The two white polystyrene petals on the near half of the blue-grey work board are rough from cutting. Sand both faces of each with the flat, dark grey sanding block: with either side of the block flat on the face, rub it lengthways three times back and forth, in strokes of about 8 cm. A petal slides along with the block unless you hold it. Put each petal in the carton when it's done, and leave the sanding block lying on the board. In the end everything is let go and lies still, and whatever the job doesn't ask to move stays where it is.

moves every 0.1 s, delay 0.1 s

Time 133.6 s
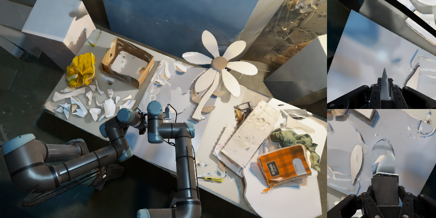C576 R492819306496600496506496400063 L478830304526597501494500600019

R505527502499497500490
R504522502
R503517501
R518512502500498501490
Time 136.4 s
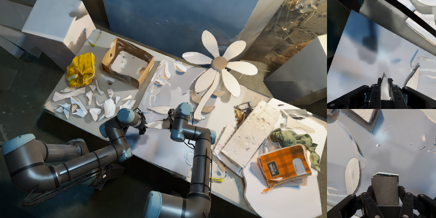C576 R512835308475597494510497401063 L478830304526597501494500600018

R424484493499500509490
R441487495500500507490
R460490497500500506490
R495500500500500504490
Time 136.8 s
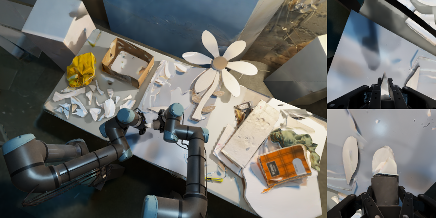C576 R496832307468595493510496401063 L478830304526597501494500600018

R525508502500500504490
R551518505500500503490
R569527505500500503490
R567528505500500503490
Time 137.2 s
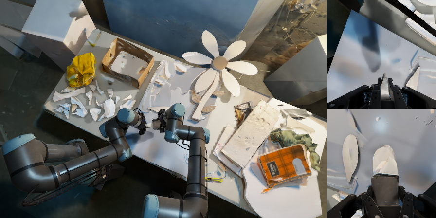C576 R499834307465593493511497401063 L478830304526597501494500600018

R561527505500500503490
R532517502500500504490
R507507500500500504490
R473494497500500506490
